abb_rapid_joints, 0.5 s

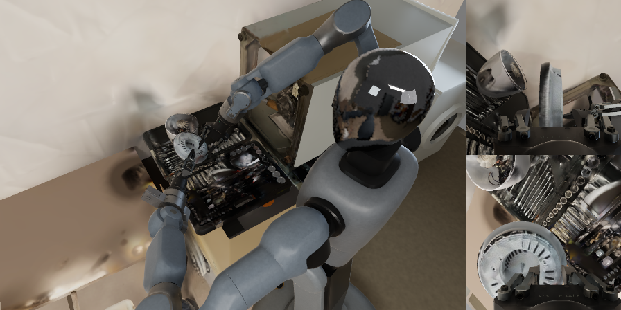R joints -110 -71 80 103 -117 23 24, 506 67 259, 34 38 -86, -82 -32 -47, 31. L joints -12 -12 67 -110 -130 7 22, 515 126 269, 59 -80 -13, -35 -39 85, 62. Camera -125 568 1133, 46 -48 -75, -72 -69 0
T_ROB_R: MoveAbsJ [-109.6,-71.5,79.9,103.4,-117.1,23.1,24.1], vmax, fine, tool0;
T_ROB_R: g_MoveTo 30.6;
T_ROB_L: MoveAbsJ [-12.0,-11.7,66.9,-110.0,-130.1,6.9,22.4], vmax, fine, tool0;
T_ROB_L: g_MoveTo 61.8;

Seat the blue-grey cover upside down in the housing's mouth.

T_ROB_R: MoveAbsJ [-109.6,-71.5,79.9,103.4,-117.2,23.1,24.2], vmax, fine, tool0;
T_ROB_R: g_MoveTo 0.0;
T_ROB_L: MoveAbsJ [-12.1,-11.9,66.7,-109.9,-129.7,6.5,22.4], vmax, fine, tool0;
T_ROB_L: g_MoveTo 0.0;
